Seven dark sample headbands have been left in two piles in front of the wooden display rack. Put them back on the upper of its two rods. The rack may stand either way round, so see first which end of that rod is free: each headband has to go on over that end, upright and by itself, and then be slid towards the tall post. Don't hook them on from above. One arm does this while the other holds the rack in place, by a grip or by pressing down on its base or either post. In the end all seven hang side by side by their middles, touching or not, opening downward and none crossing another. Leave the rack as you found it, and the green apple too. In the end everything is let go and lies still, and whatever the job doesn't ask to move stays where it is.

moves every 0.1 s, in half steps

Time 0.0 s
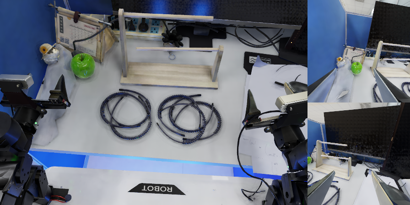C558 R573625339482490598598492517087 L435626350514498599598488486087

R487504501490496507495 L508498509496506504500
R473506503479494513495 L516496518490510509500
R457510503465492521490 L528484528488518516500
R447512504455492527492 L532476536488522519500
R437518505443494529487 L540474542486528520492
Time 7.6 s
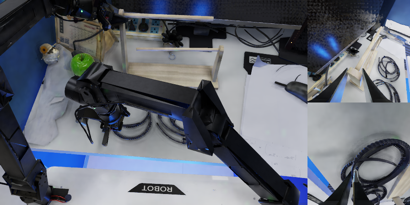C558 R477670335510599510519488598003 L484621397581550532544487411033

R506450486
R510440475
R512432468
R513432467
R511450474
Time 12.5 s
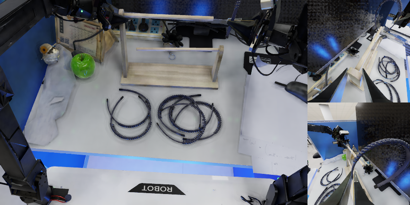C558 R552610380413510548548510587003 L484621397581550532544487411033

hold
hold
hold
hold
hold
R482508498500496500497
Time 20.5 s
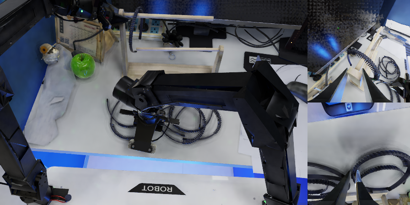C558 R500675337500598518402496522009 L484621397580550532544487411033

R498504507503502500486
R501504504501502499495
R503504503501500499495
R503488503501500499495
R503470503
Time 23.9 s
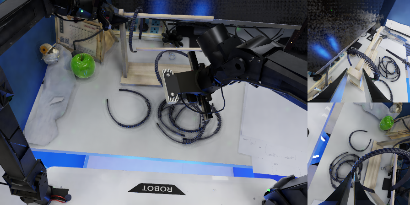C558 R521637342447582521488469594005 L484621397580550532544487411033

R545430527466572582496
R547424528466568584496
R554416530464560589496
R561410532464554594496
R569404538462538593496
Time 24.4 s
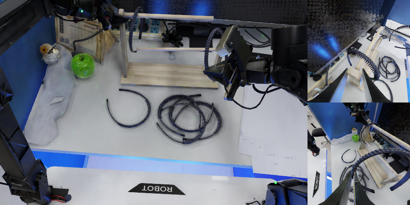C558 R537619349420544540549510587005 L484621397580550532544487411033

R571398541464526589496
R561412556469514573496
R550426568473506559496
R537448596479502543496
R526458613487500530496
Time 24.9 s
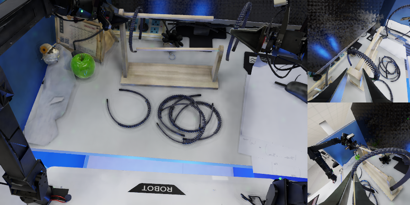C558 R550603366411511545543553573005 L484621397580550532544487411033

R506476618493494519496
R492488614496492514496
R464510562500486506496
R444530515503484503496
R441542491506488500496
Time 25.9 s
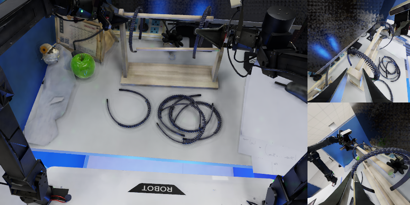C558 R532617378406506532530558576005 L484621397580550532544487411033

R421536501527486492496
R406520506526488493496
R394506514523494496496
R391506517519498497496
R393506518516500497496
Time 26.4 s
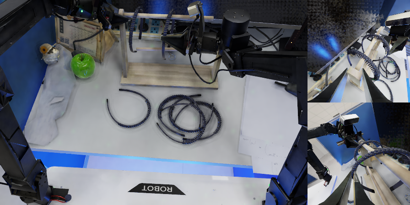C558 R506623379403507522523544587005 L484621397580550532544487411033

R397504517514500498496
R418506517513502499496
R437510516511502498496
R460512515513504496496
R472512511514504498496
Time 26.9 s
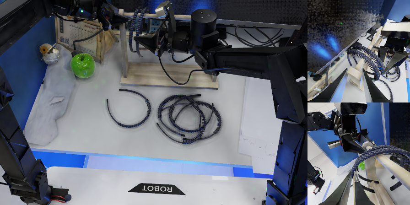C558 R489625381403508522523538590004 L484621397580550532544487411033

R485510508510504499496
R495504507508502500496
R500500506
R500500506
R500500506
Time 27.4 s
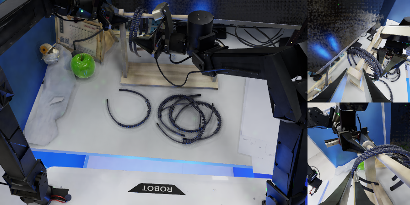C558 R488626381403508523524535590004 L484621397580550532544487411033

R501500504
hold
hold
hold
hold
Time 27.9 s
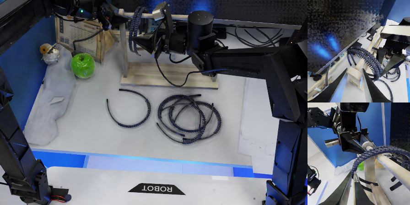C558 R488626381403507523524534591004 L484621397580550532544487411033

hold
R500502500500502500514
R500502500500502500510
R520500495500500500507
R539498487
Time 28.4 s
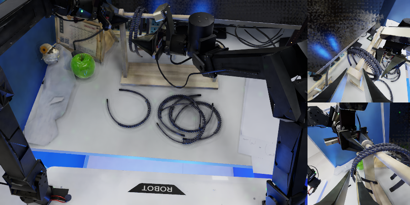C558 R490627381403508524525534591014 L484621397580550532544487411033

R543488449
R532478415
R514484393480504502500
R510496392456512502500
R505516431422520500500
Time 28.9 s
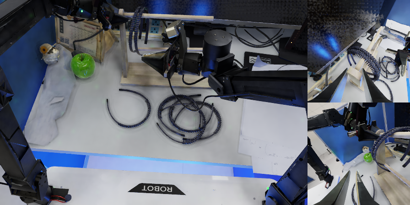C558 R496625361404511526528548583014 L484621397580550532544487411033

R502532469399526502500
R500546497387536499500
R499546501387538499500
R498544504390544500500
R500544503391548498500
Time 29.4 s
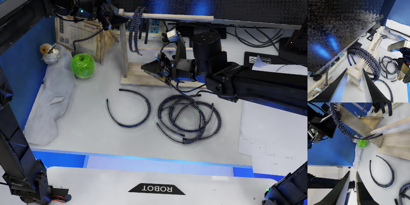C558 R496634359413537533542590511014 L484621397580550532544487411033

R500546500394556498500
R501550501397560496500
R501554501400566493500
R501554501404570492500
R504556499410578489500
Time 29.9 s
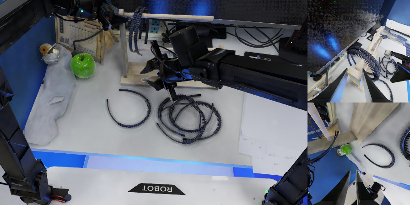C558 R495642360429563533533570437014 L484621397580550532544487411033

R506556497413582487500
R507556499420588483500
R509556498426594480500
R510556496436598477500
R512554495445600474500
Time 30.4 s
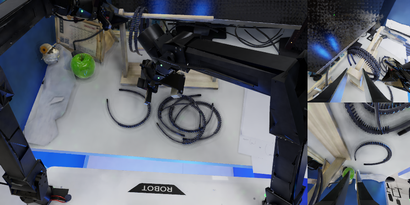C558 R494654362460587527481521404014 L484621397580550532544487411033

R513548494459588475500
R516542491469576477500
R516528491481556482500
R515518492487538485500
R512508492492520491500
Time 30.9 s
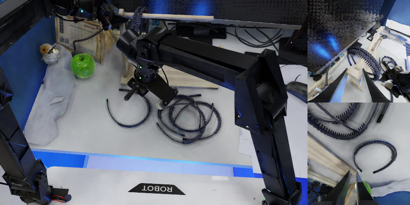C558 R494661362486597522436508423014 L484621397580550532544487411033

R510504493495510494500
R510504493497504494500
R509502495
R507504493
R507504493
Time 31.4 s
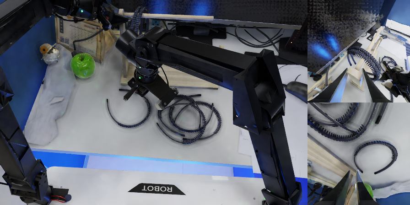C558 R495662361488597521434509425014 L484621397580550532544487411033

R506502495
R503500497
hold
hold
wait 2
R500518503
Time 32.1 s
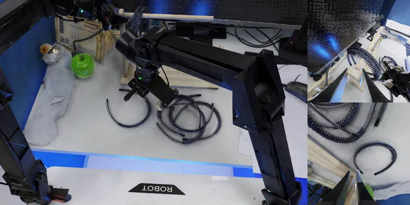C558 R495662361490597521434509425014 L484621397580550532544487411033

R498534507499500501500
R497550511
R495556515498502504500
R492550512
R491544511
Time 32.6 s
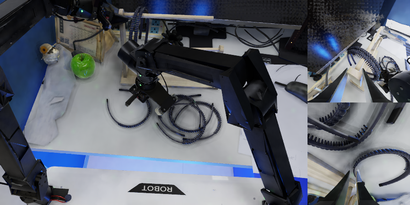C558 R495673363490597520433508426014 L484621397580550532544487411033

R493526507
R495514507
R497512503
R500510500
R500510500499498501486
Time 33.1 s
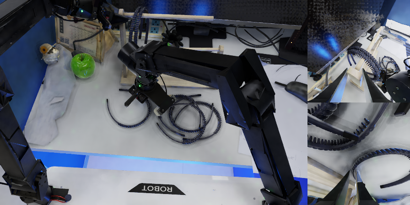C558 R494674364488597521433508426009 L484621397580550533544487411033

R500510500499498501486
R503510500500498500495
R503510500
R504492502
R506476500
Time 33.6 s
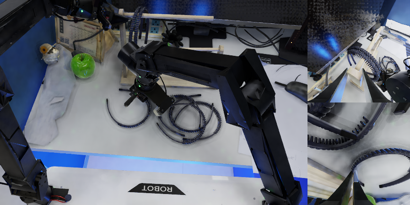C558 R494674364488597520434507426002 L484621397580550533544487411033

R509452495
R510432491
R511420488
R512422487
R509442486
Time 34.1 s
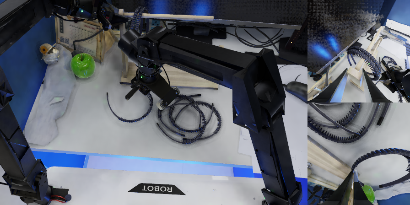C558 R496662362488597520434507426002 L484621397580550533544487411033

R509458489
R505476493
R502484496
R499486499
R500486500
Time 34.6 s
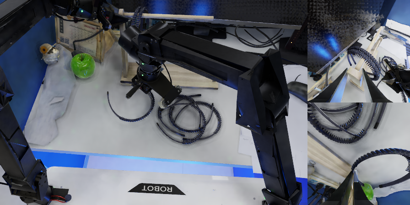C558 R497659361489597519434507425002 L484621397580550533544487411033

R500486500
R499490501
R499494501
hold
hold
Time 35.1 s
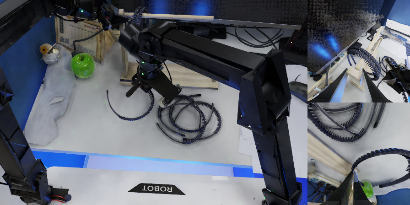C558 R497657361488597520434507425002 L484621397580550533544487411033

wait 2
R509492498500488503498
R520482495501476507498
R534466493505452514498
R544456493510434520498
R550448490520420522498
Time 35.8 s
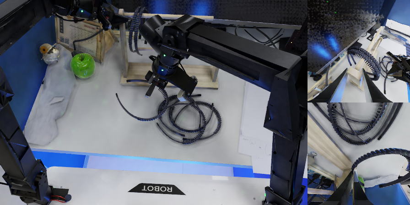C558 R505650359474595518458505409002 L484621397580550533544487411033

R551446492528414526498
R550444490540412526498
R550444490550412525498
R550444490560416522498
R547444490567420521498
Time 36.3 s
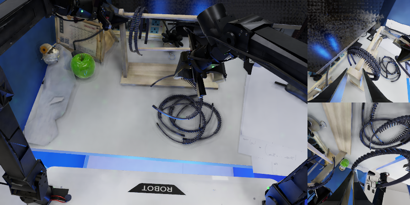C558 R518638357447582520510530405002 L484621397580550533544487411033

R547444493574424517498
R547442493580426514498
R549442491587430510498
R549442491593434508498
R549442491599440503498
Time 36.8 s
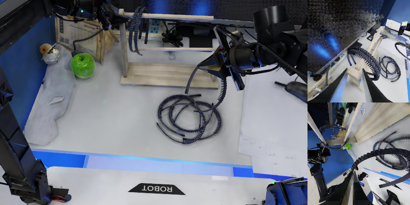C558 R533623354425558531546580461002 L484621397580550533544487411033

R547442493602444500498
R547442496605450494498
R547444501607456490498
R544446519610460488498
R543446536611460486498
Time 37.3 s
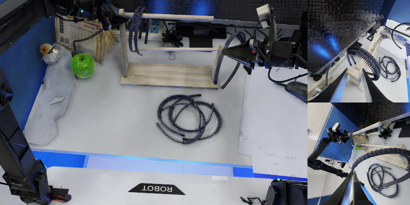C558 R545612355416536541551578536002 L484621397580550533544487411033

R534458577596466487498
R525466609580474487498
R505480619561476491498
R491488610550476493498
R464510559533472498498
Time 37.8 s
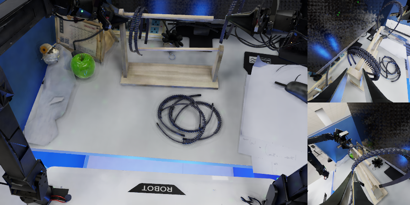C558 R549607380410521539544539581002 L484621397580550533544487411033

R444528512518470500498
R441542485510478502498
R450550483507490502498
R457554485506496500498
R458546489508498500498
